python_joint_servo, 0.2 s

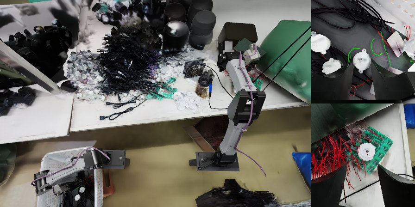R joints 0 124 110 -56 64 66, 471 -446 163, 16 -90 -42, -98 -19 2, 62. L joints 114 186 68 69 -13 -14, -175 624 -358, -47 49 -73, 72 69 0, 34. Camera -31 16 920, 37 2 -93, 2 -100 -2
right.servo_j([0.004, 2.166, 1.925, -0.969, 1.113, 1.145])
right.gripper.move(0.062)
left.servo_j([1.995, 3.241, 1.188, 1.202, -0.227, -0.246])
left.gripper.move(0.034)

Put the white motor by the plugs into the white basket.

left.servo_j([1.994, 3.252, 1.197, 1.203, -0.238, -0.260])
left.gripper.move(0.049)
